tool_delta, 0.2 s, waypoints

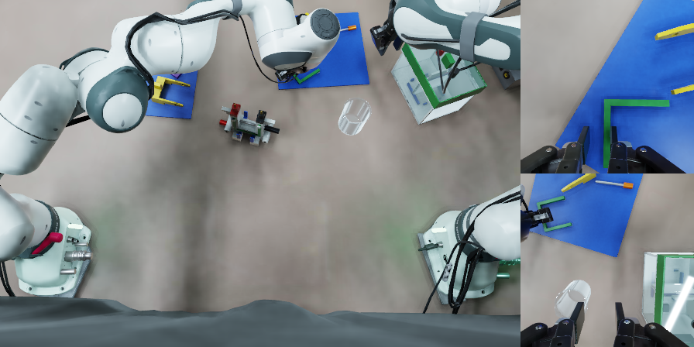R 311 882 581, 0 100 0, 94 0 35, 37. L 100 1120 646, -11 97 22, 82 -3 57, 25. Camera 1146, 1 96 29, 100 -1 0

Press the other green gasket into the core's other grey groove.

R500500500500500500501 L501507504498500500501
